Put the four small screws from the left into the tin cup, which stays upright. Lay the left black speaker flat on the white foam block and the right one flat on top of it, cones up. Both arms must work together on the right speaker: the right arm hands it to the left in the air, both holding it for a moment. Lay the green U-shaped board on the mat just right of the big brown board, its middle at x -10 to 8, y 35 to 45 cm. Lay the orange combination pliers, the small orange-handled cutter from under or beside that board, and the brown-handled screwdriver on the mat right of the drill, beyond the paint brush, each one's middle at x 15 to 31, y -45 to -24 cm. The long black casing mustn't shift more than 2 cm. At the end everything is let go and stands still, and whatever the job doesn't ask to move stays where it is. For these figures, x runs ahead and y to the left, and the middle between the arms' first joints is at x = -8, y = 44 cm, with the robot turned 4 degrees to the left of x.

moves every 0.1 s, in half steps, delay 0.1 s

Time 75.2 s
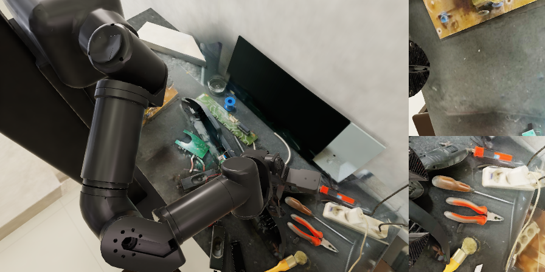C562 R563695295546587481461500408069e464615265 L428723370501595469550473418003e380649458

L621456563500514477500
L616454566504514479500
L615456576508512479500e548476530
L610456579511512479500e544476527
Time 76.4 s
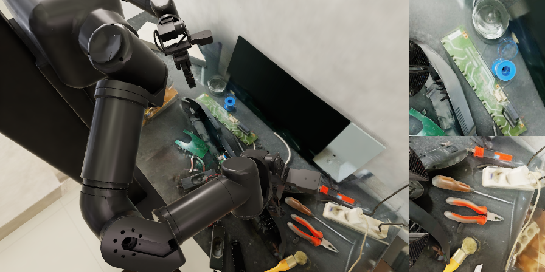C562 R563695295546587481461500408069e464615265 L490703416526595485515480403003e411630476

L581548585520508495500
L573568580520508495500
L556588567518510499500
L546594559516510500500
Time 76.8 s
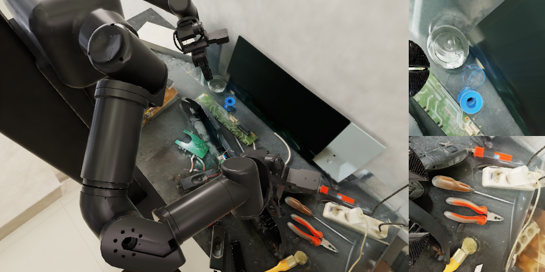C562 R563695295546587481461500408069e464615265 L507713432531595495508492401003e422628473

L532584542512508500500e535516461
L522574529507504500500e527520463
L510552508
L503532501
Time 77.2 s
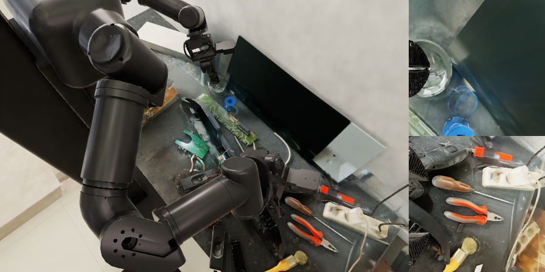C562 R563695295546587481461500408069e464615265 L514729440531595500503499400003e428630467

L501514497
L498506497
L500500496
hold
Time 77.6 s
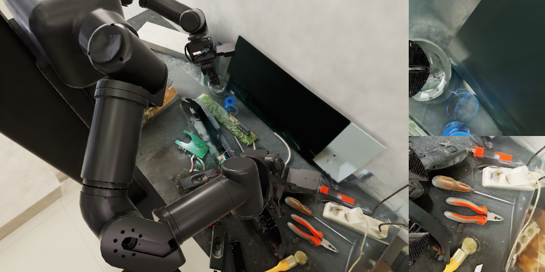C562 R563695295546587481461500408069e464615265 L514732441531595501503499400003e430630465

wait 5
L499500498500500500514
L500500500500500500513
L500500500500500500510
hold
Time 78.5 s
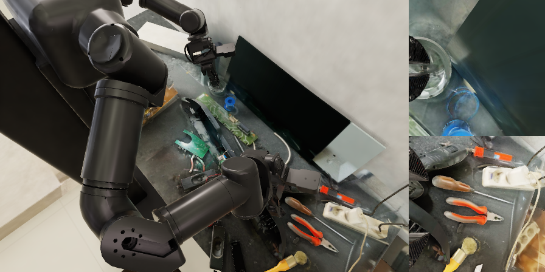C562 R563695295546587481461500408069e464615265 L514732440531595500503499400013e430630465

hold
hold
R479504519503496505526 L492480502501502497500
R457508537509494511526 L484460505499504494500
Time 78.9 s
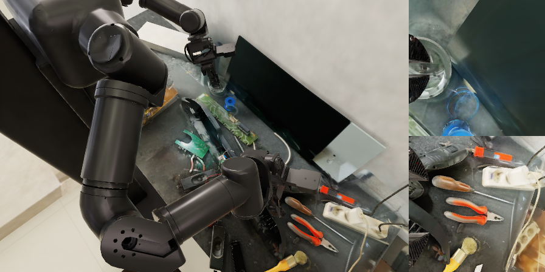C562 R563695295545587481462500408071e464614265 L514731440531595500503499400015e428630466

R426514560514490520520 L462440518496508489540
R408518573517488525508 L444428526495512484540
R398520584517488529500 L415434537496514481540
R393520587518490531500 L400442536496516477525
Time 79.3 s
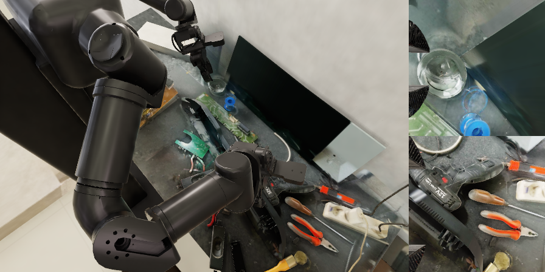C562 R547698308533594494467505406095e462613265 L504720444539592496496497400048e413627477

R393520589518492531500 L380458536497516479514e329466545
R392520588516494530500 L368468529496514481507e327460526
R389520587515498529500 L367470523494512482500
R390520589515498529500 L367470523497512483500
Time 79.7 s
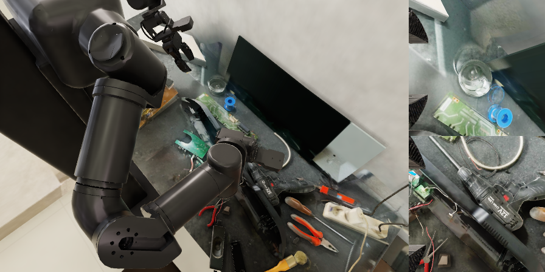C562 R526702325512599506469509405095e460614265 L481711451552585489485496401068e380618485

R387520588514500527500 L361472517498510485500
R386518586513502525500 L359474516498510485500
R385522589512506523500e491524512 L359474516496510486500
R390524589510508520500e496530516 L359472516497510488500
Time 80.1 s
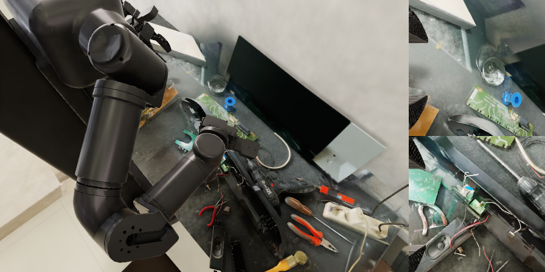C562 R503706342494599515465512407095e458620268 L455704456562577483476498403068e352601482

R395534593504510519500 L371474514499508491500
R402542598499512517500 L380478513500508493500
R419550599494514513500 L414484512501506495500
R433556591488514512500e494590580 L439492511
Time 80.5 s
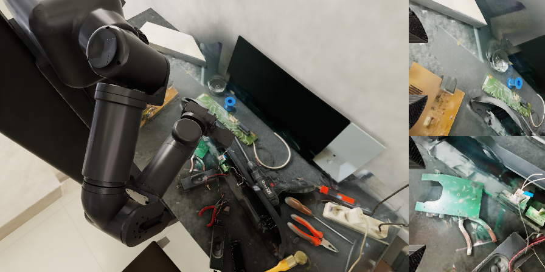C562 R485714358484598515456506410095e455630275 L431698459567571478469500405068e338585474

R455544569489510509500e511566566 L473496502
R474530546490506506500 L488502503e505492504
R489516521494504501500 Le507496508
R496506509
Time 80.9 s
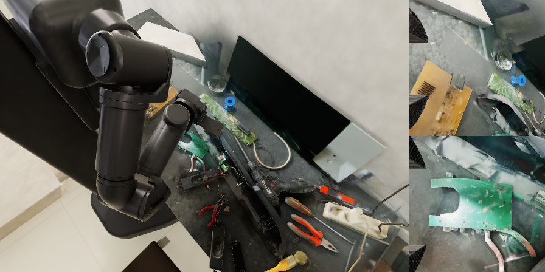C562 R477722369480598508450497414095e454643287 L426697459567571478469500405068e336581472

Re510500497
Re510500497
hold
hold
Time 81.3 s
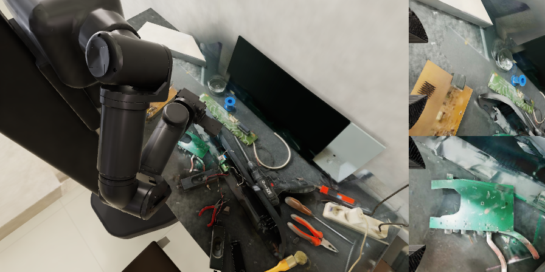C562 R477723370481598508449497414095e455643288 L426697459567571478469500405068e337581473

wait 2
R499510503
R498520504
R496538505500498500500
R495550508e524510509
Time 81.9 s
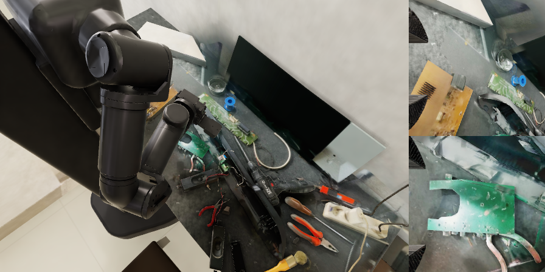C562 R476726371481598508450497414095e455644289 L426697459567571478469500405068e337581473

R493552504e526510508
R494548501
R496536500
R496522500
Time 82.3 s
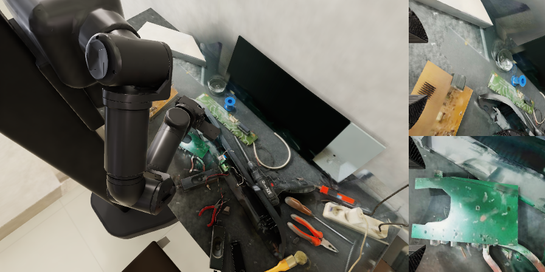C562 R476735372481598508450497413095e458646290 L426697459567571478469500405068e337581473

R498510501501500502493
R498504501499500503493e510502501
R502500499500500500486
R500500500499498498486
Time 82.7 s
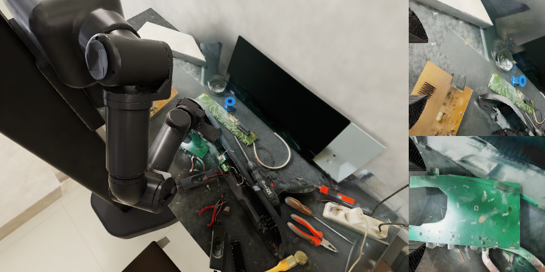C562 R475737372480598508450497414089e459646291 L426697459567571478469500405068e337581473

R498500501500500500486
R500498500500500500486
R500500500500500500486
R500500500500500500493
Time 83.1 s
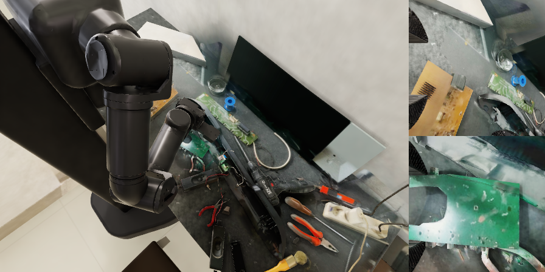C562 R475737372480598508450497413080e460646291 L426697459567571478469500405068e337581473

R500500500500500500493
R500500500500500500493
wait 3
R494482501
R490464503500502500490
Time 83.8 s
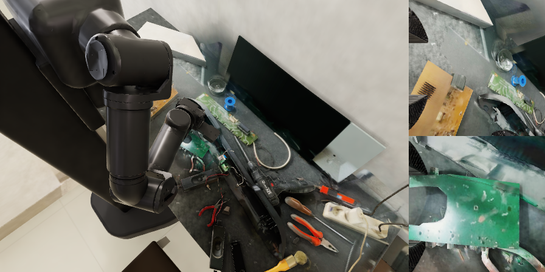C562 R475737372480598507450496413080e459646291 L426697459567571478469500405068e337581473

R469454523500506500490
R448452538498506501490
R417468568500506504490e462524546
R405484587500508504490e460532566
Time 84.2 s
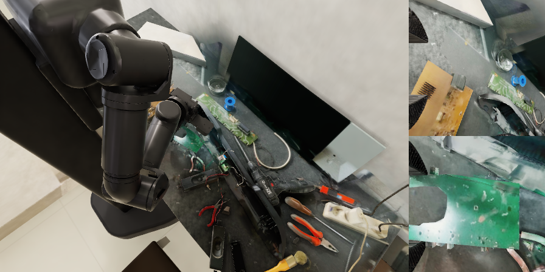C562 R468729376480598506447495415080e454647294 L426697459567571478469500405068e337581473

R406506584499504503490
R418522574499504503490
R448534545
R471538526e523516526
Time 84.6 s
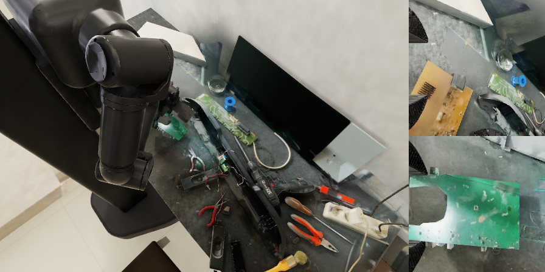C562 R452731391479598507444494418080e446652306 L426697459567571478469500405068e337581473

R491532508e543514509
R501520502
R500508500
R500504500
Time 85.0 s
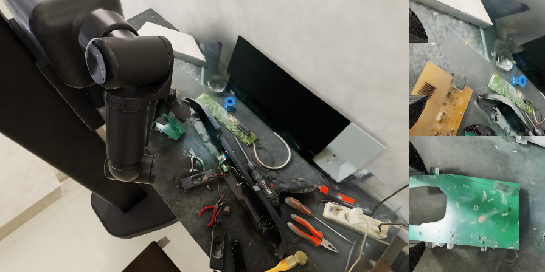C562 R450736393479598507443493418080e450654309 L426697459567571478469500405068e337581473

hold
hold
hold
R500500500500500500514
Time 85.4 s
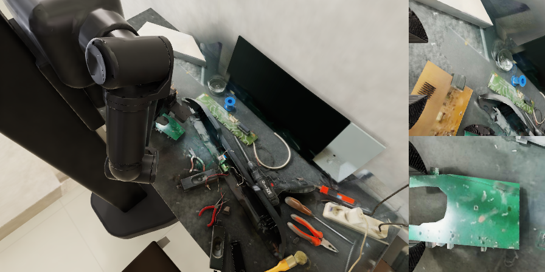C562 R450737393479598506443493418080e450654309 L426697459567571478469500405068e337581473

R500498500500500500514
R500498500500500500512
R500500500500500500506e518504499
Re518504499
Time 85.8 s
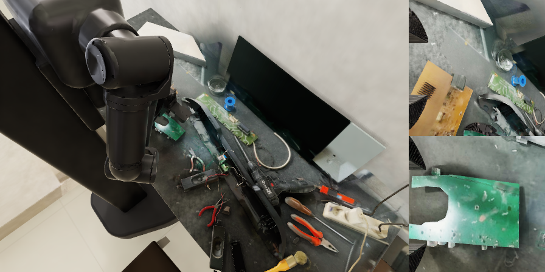C562 R449737393479598506443493418093e450654309 L426697459567571478469500405068e337581473

hold
hold
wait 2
R503484498503500501500
R505468497506498499500
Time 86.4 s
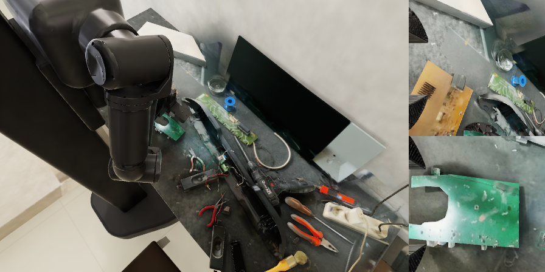C562 R450736393479598507443493418094e453654307 L426697459567571478469500405068e337581473

R517450478513492495460
R526438461517488490460e543466419
R538446431516486476466e545446396
R542456414516484465484
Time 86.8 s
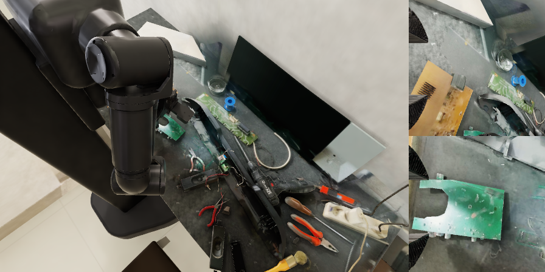C562 R455726388486598515448506415064e458649296 L426697459567571478469500405068e337581473

R536476392506480459495
R536488384499480454500
R532494381492480451500e496420430
R528498379488478452500e487426443
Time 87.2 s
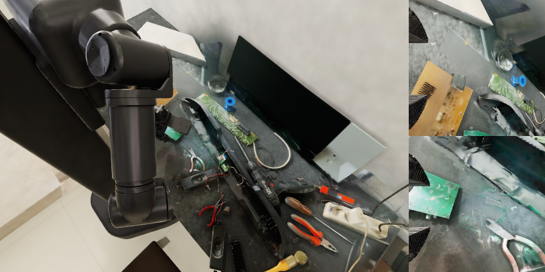C562 R466721369516596521465525410054e463634278 L426697459567571478469500405068e337581473

R527502377484476454500
R533502378483476452500
R534500385481474453500
R531498388481472456500
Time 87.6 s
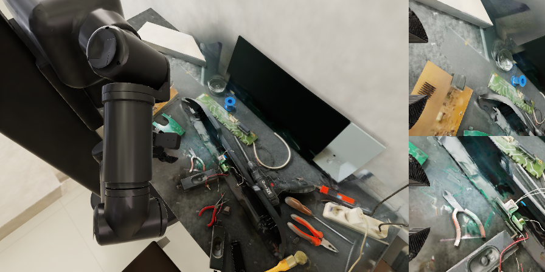C562 R474720347547586518491525404054e462622269 L426697459567571478469500405068e337581473

R536498400481470456500
R534500405480466458500e487472487
R532508425480466466500e492480491
R528512441478468471500
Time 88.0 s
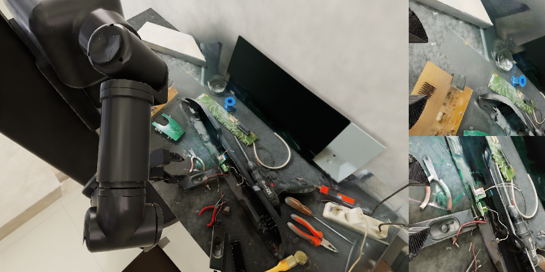C562 R481719329567571522519512403054e461617266 L426697459567571478469500405068e337581473

R521510469486476480500
R514512480491482489500
R506506494497490495500
R505502497
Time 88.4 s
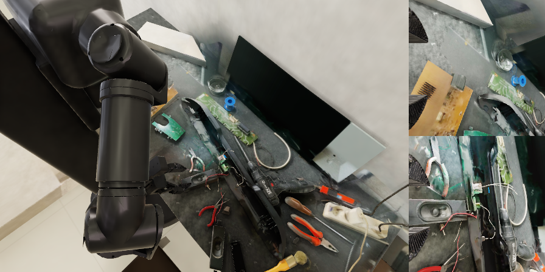C562 R485721323571565527535501406054e462616266 L426697459567571478469500405068e337581473

hold
hold
R497502495500500500512
R491506489500500500512
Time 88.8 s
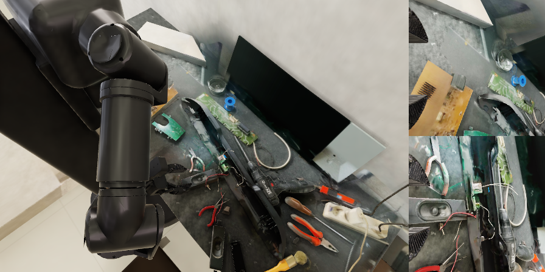C562 R485721322571564528536501407055e462616266 L426697459567571478469500405068e337581473

R489520486498500501509
R487530487
R500538493
R509544499
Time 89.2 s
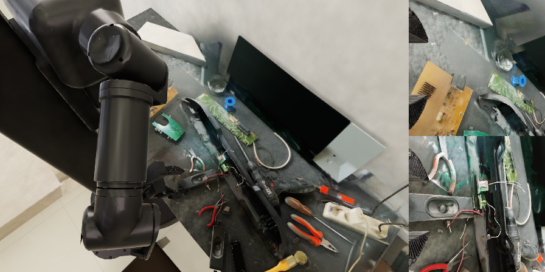C562 R483725320571565528536501407065e460618267 L426697459567571478469500405068e337581473

R516542504
R516538507
R512528505
R507518503
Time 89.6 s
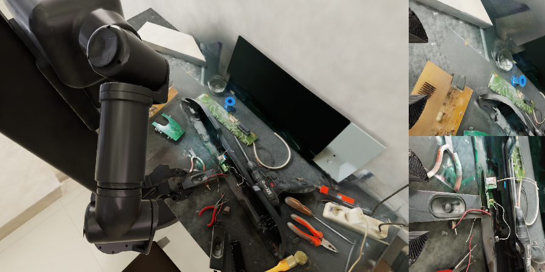C562 R486733321571565528536501407065e458623270 L426697459567571478469500405068e337581473

R502510499499498498460
R499504498500498500460
R497502499500500500460
R497500499500500500460
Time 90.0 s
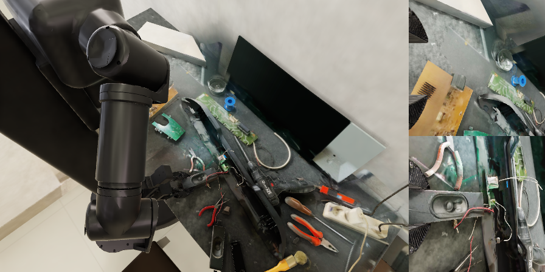C562 R487734321571564528537500407042e458625271 L426697459567571478469500405068e337581473

R497500499500500500460
R497502499500500500460
hold
hold
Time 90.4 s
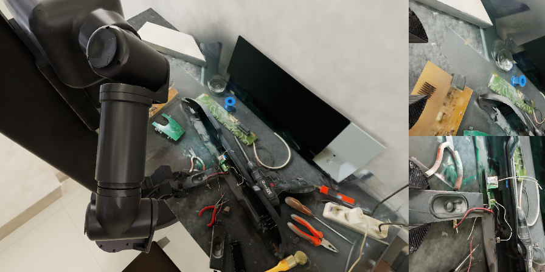C562 R487734321571564528536501407042e457625271 L426697459567571478469500405068e337581473

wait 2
R495500499
R495500499
R491500496
R487500494
R479492489500498500490
R477484488500496500490
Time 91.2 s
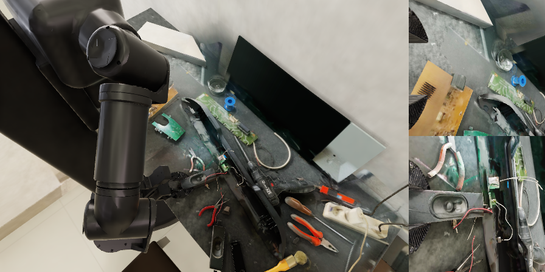C562 R485734321571564529537501407042e457625271 L426697459567571478469500405068e337581473

R469458500502494499490
R463436513504492495490
R457420544507490496490
R455416566507488496490
